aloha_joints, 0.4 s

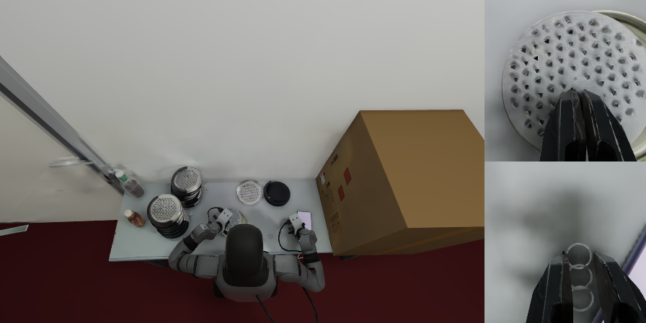R joints 6 -39 -8 -29 11 67 37, 210 -236 13, 44 22 -87, 44 -90 0, 18. L joints -17 52 -19 -39 -67 68 22, 231 89 37, 48 -39 -79, -63 -78 1, 4. Camera -81 24 1197, 50 0 -87, 1 -100 1
[-0.296, 0.902, -0.339, -0.673, -1.162, 1.195, 0.386, 0.05, 0.102, -0.681, -0.141, -0.514, 0.195, 1.163, 0.648, 0.23]

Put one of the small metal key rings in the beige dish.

[-0.284, 0.881, -0.351, -0.688, -1.157, 1.197, 0.416, 0.00, 0.102, -0.681, -0.141, -0.514, 0.195, 1.163, 0.648, 0.17]
